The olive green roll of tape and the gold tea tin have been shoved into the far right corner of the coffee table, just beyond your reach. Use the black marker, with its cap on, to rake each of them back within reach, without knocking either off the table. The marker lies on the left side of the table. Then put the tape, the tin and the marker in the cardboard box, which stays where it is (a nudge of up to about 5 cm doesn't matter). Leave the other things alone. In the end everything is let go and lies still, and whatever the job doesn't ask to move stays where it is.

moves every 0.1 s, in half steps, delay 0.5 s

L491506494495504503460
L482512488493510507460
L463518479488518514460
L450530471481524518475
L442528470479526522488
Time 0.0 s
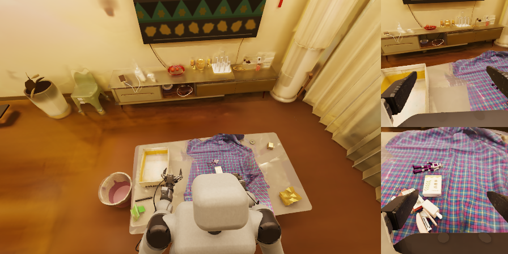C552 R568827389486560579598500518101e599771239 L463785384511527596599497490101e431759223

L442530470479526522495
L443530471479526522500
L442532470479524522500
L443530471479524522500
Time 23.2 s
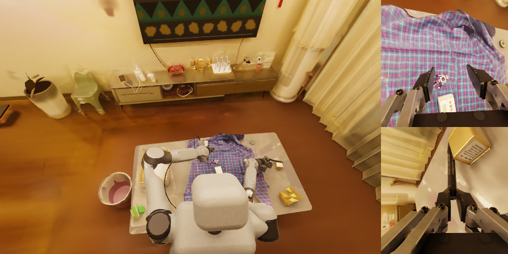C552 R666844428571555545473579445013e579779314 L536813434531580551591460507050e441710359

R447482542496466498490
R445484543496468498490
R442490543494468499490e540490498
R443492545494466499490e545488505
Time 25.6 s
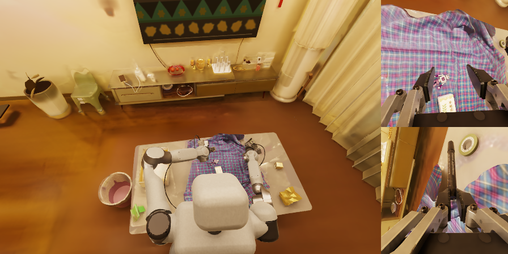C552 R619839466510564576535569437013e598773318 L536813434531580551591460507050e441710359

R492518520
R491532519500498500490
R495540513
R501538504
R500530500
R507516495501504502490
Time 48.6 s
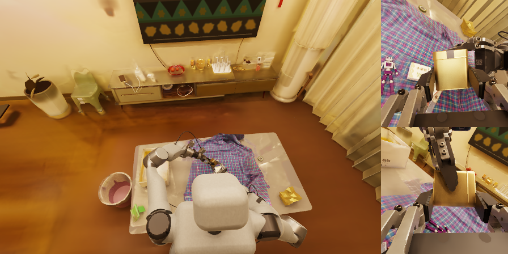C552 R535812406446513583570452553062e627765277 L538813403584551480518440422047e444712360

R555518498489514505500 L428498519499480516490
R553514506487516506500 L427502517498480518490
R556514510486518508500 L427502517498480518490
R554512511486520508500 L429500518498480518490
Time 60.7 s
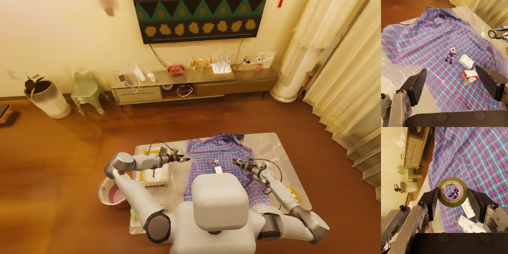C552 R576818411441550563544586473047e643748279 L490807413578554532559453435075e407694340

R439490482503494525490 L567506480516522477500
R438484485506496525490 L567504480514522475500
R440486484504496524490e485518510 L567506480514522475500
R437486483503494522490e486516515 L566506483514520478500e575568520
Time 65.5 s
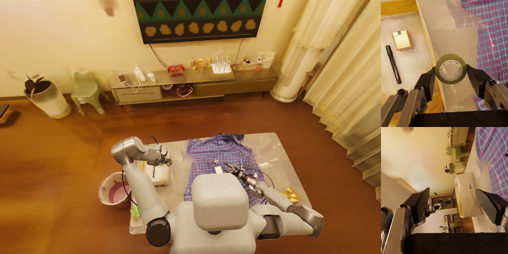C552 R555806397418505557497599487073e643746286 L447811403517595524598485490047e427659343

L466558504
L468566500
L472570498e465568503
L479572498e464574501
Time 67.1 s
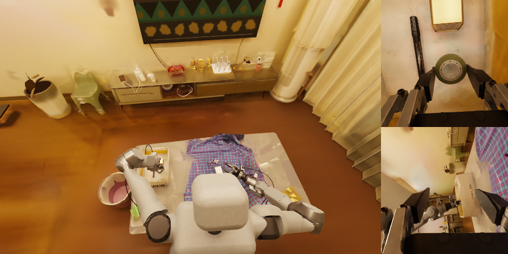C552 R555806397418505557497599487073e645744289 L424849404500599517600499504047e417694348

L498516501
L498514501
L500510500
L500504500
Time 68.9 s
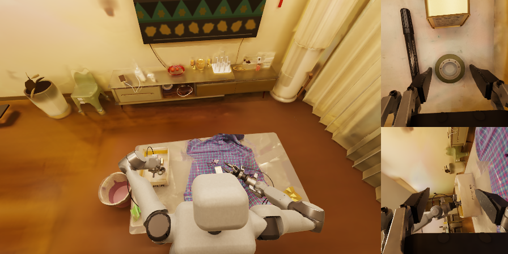C552 R555806397418505557497599487073e645742291 L424856405499599517600500504063e418701349

L498458501
L500422503
L501398502
L502386503
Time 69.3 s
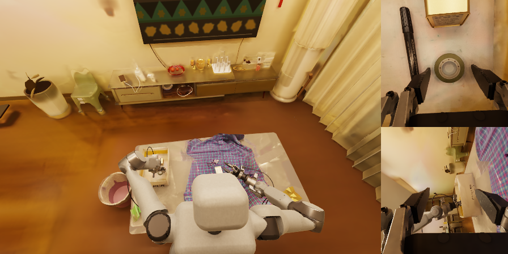C552 R555806397418505557497599487073e645742291 L424856404499599517600500504063e417699348

L502386503e466420455
L503392500e467428453
L505396504
L507424503
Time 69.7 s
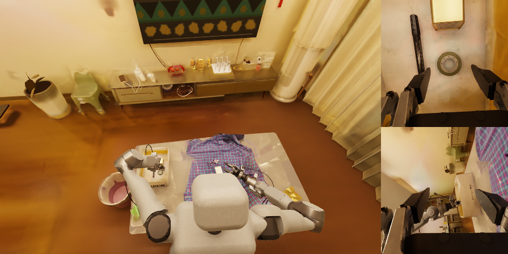C552 R555806397418505557497599487073e645742291 L424846404499599517600500505063e415692346

L501450502
L500480497
L500492500
hold
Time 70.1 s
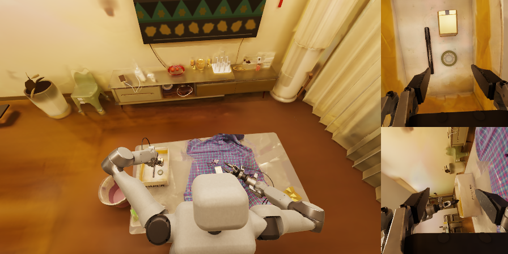C552 R555806397418505557497599487073e645742291 L424824404499599517600500505063e409677339

hold
hold
hold
hold
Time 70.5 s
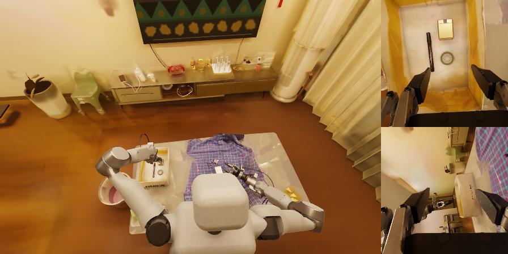C552 R555806397418505557497599487073e645742291 L425815405499598517600500504063e408670335

hold
hold
hold
hold
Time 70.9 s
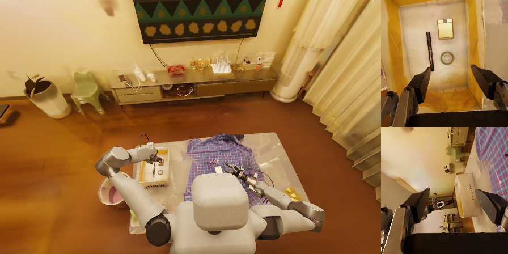C552 R555806397418505557497599487073e645742291 L425815405499599517600500504063e408670335

hold
hold
hold
hold
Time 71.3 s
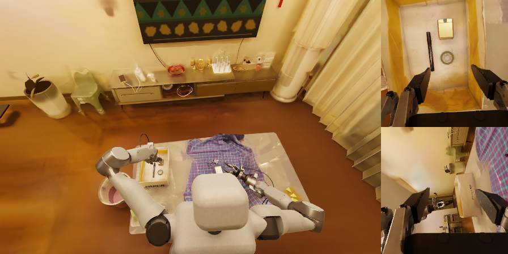C552 R555806397418505557497599487073e645742291 L425815405499599517600500504063e408670335

hold
hold
hold
hold
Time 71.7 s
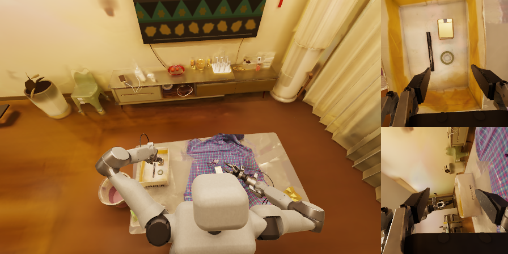C552 R555806397418505557497599487073e645742291 L425815405499599517600500504063e408670335

done
